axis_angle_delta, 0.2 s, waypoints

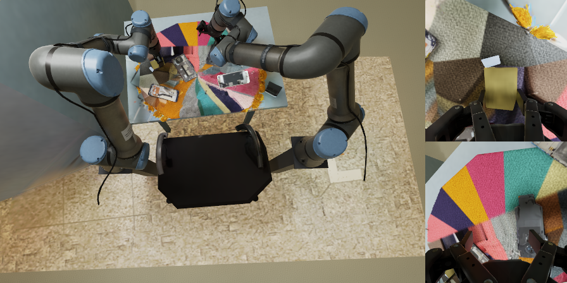R 592 10 81, 22 32 -92, -37 -85 -38, 88. L 514 274 21, 0 0 -100, 90 44 0, 51. Camera -178 -7 1118, 22 0 -98, -3 -100 -1

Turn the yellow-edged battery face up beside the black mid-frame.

right position: 0.2 0.7 0.1; rotation: 0.83 0.55 -0.09 5.7; gripper: 8.7
left position: 0.4 -0.8 1.4; rotation: 0.00 0.05 -1.00 0.4; gripper: 4.2
